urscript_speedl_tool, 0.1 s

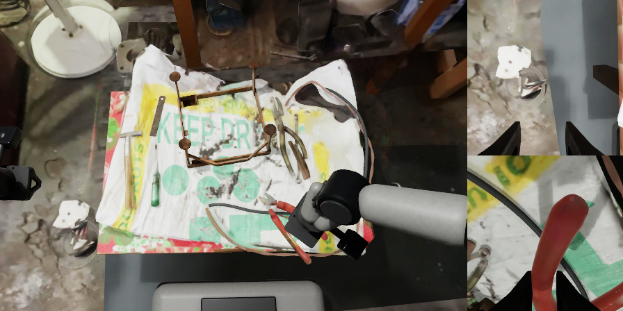R 155 720 138, 5 98 17, -59 16 -79, 16. L -445 701 209, 1 96 27, 100 0 -4, 30. Camera 833, 0 93 37, 100 0 0

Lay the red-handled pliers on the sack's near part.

speedl(in_tool([-0.053, 0.027, 0.015, 0.02, -0.11, 0.03]), a=5) # right
rq_move(255) # right
speedl(in_tool([0.000, 0.000, 0.000, 0.00, 0.00, 0.00]), a=5) # left
rq_move(171) # left
